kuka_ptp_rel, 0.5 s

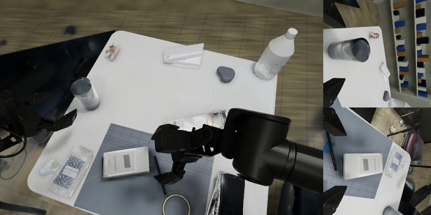R joints -90 -38 101 -118 -54 34 36, 316 83 114, -21 56 -80, 92 38 3, 108. L joints -133 136 -137 -123 47 24 -23, 417 421 128, 85 -28 -45, -32 -95 -1, 108. Camera 172 10 759, 44 14 -89, 30 -95 0

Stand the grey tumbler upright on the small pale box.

L: PTP_REL {A1 -1.23, A2 0.85, A3 -0.49, A4 0.57, A5 -0.32, A6 0.05, A7 -0.23}
L: GRIP(107.5)
